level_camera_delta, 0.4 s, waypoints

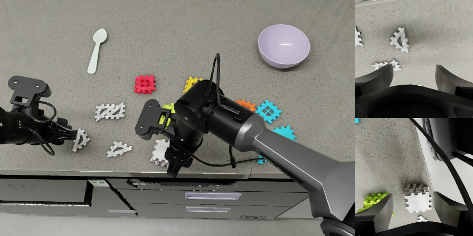R -6 631 248, -16 99 1, -35 -4 -94, 62. L -298 625 291, 14 89 43, -98 5 22, 62. Camera 715, -3 89 45, 100 3 0

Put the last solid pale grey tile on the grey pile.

R616492497518582523501 L500500500500500501501
